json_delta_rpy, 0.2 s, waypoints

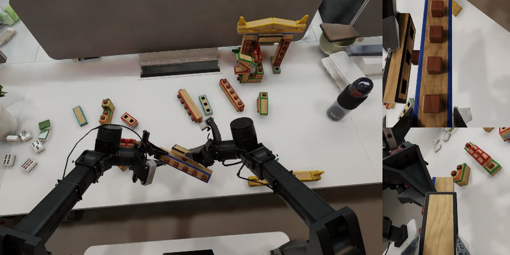R 318 -31 182, 13 93 -35, 62 -35 -70, 31. L 319 56 161, 8 -87 -48, -61 34 -71, 31. Camera 39 -28 903, 46 -1 -89, -7 -100 -2

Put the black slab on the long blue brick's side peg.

{"right": {"position": {"x": 0.1, "y": 1.9, "z": 1.3}, "rotation": {"roll": 0.0, "pitch": -0.1, "yaw": -0.1}, "grip": 0.22}, "left": {"position": {"x": -0.7, "y": 0.2, "z": -1.0}, "rotation": {"roll": 0.7, "pitch": 0.0, "yaw": 0.2}, "grip": 0.22}}
